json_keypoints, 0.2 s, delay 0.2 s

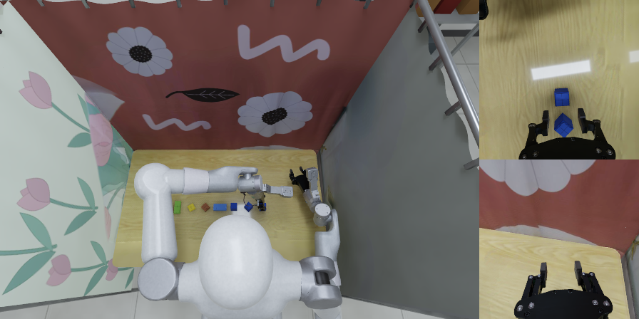R 465 -264 142, 90 24 -37, 26 -97 0, 42. L 324 -102 125, 0 -26 -96, -100 0 0, 44. Camera 13 -3 1288, 41 1 -91, 0 -100 -1
{"right": {"points": [357.6, -292.5, 186.6, 457.1, -233.9, 141.7, 473.1, -293.5, 141.7]}, "left": {"points": [324.3, -70.1, 240.3, 292.1, -101.7, 124.5, 356.4, -101.9, 124.5]}}

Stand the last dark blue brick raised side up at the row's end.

{"done": true}
